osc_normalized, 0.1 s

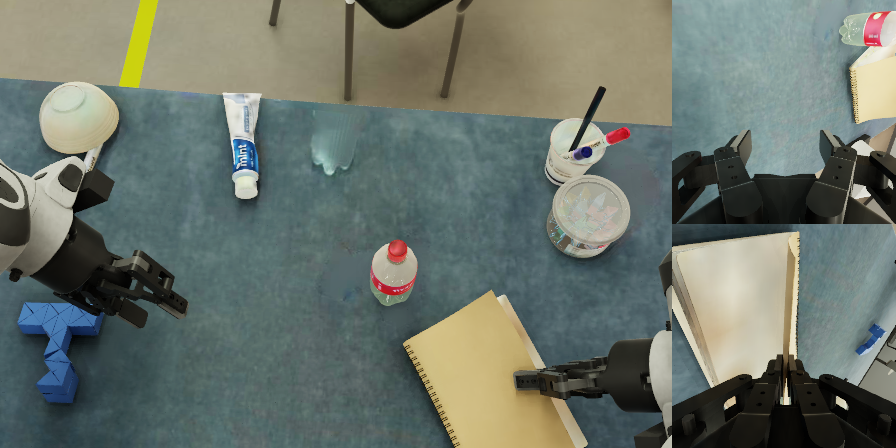R 266 -279 105, 10 71 -69, -35 68 65, 3. L 316 151 151, -21 -59 -78, 1 -80 60, 60. Camera 48 -63 1008, 41 2 -91, 4 -100 0

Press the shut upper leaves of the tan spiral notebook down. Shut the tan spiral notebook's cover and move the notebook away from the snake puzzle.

[0.000, -0.046, -0.027, 0.064, 0.017, -0.131, 1.00, 0.000, 0.000, 0.000, 0.000, 0.000, 0.000, -0.41]
